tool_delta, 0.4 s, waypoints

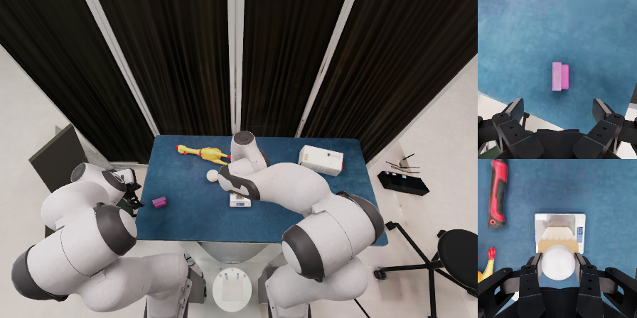R 26 1012 491, 0 100 0, 1 0 -100, 38. L -425 1055 428, 31 94 13, 36 1 -93, 85. Camera 1197, 1 86 51, 100 -2 0

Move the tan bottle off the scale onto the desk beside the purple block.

R501502504499500500532 L502501500500501500501
